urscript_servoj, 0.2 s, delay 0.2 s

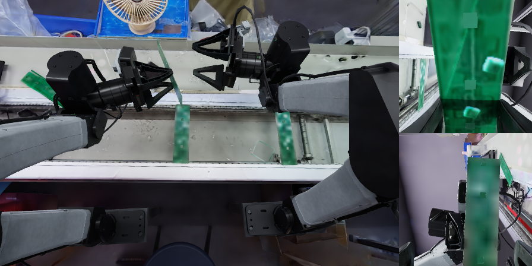R joints 8 105 44 59 -73 90, 355 -18 302, 15 99 -1, -3 0 -100, 83. L joints -3 91 29 49 68 -83, 319 56 281, 32 -94 -9, 12 -5 99, 44. Camera 57 5 682, 31 -4 -95, -4 -100 3
servoj([0.1374, 1.8367, 0.7617, 1.0313, -1.2794, 1.5647]) # right
rq_move(39) # right
servoj([-0.0562, 1.5940, 0.5088, 0.8574, 1.1804, -1.4548]) # left
rq_move(142) # left

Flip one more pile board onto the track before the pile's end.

servoj([0.1378, 1.8318, 0.7592, 1.0797, -1.2940, 1.5805]) # right
rq_move(36) # right
servoj([-0.0969, 1.6437, 0.5243, 1.1177, 1.2540, -1.5666]) # left
rq_move(153) # left
